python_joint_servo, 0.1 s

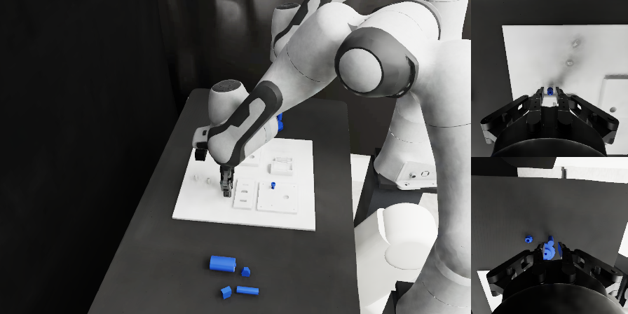R joints -4 7 -26 -149 8 155 8, 374 -469 77, -1 1 -100, -100 -3 1, 32. L joints -30 30 -2 -119 2 149 -81, 492 -63 38, 0 0 -100, 4 -100 0, 27. Camera 345 798 880, 11 -76 -64, -99 -15 0
right.servo_j([-0.062, 0.121, -0.453, -2.608, 0.132, 2.698, 0.133])
right.gripper.move(0.032)
left.servo_j([-0.531, 0.516, -0.036, -2.083, 0.036, 2.596, -1.413])
left.gripper.move(0.027)

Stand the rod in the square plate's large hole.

right.servo_j([-0.090, 0.211, -0.403, -2.600, 0.240, 2.782, 0.045])
left.servo_j([-0.530, 0.481, -0.038, -2.090, 0.034, 2.569, -1.411])
